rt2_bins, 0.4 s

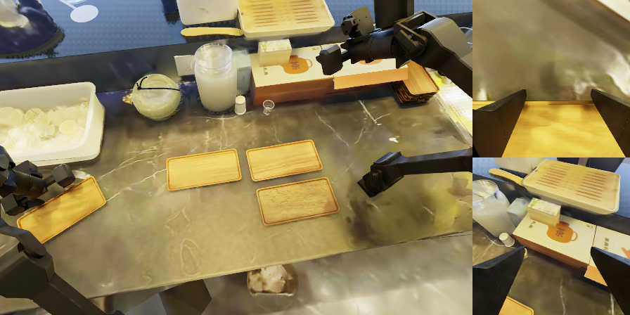R 349 -395 283, 75 -1 -66, 1 -100 3, 86. L 497 505 16, 12 1 -99, 11 -99 0, 86. Camera 23 105 732, 37 -21 -91, -51 -86 0

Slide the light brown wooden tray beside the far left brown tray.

0 128 128 128 128 128 128 1 116 117 128 128 140 116 0
